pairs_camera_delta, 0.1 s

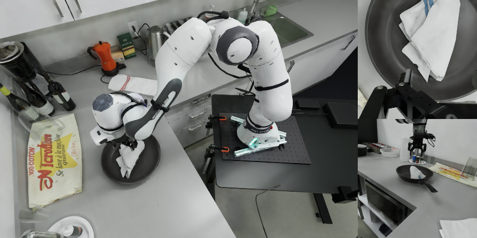R -258 137 891, -3 56 83, 99 14 -6, 78. Camera 1218, 0 -56 -83

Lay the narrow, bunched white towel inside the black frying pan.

position x=+53 y=-50 z=-22 rotation rx=+0.2 ry=+1.0 rz=-1.9 grip=+6
